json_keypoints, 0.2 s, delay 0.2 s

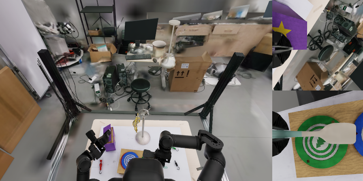R 263 -135 137, 0 -1 -100, 98 -21 0, 16. L 485 265 213, 86 -18 -47, 15 -80 58, 5. Camera -75 20 1256, 71 2 -71, 2 -100 -1
{"right": {"points": [263.0, -133.9, 257.1, 244.9, -131.0, 137.1, 280.4, -138.5, 137.0]}, "left": {"points": [381.1, 287.0, 269.5, 486.8, 255.3, 220.7, 483.0, 275.2, 206.0]}}

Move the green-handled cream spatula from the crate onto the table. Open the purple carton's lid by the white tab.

{"right": {"points": [250.0, -238.2, 259.1, 240.0, -236.9, 139.1, 259.7, -240.0, 139.1]}, "left": {"points": [373.5, 325.2, 265.0, 481.6, 284.2, 231.4, 479.2, 296.0, 215.4]}}
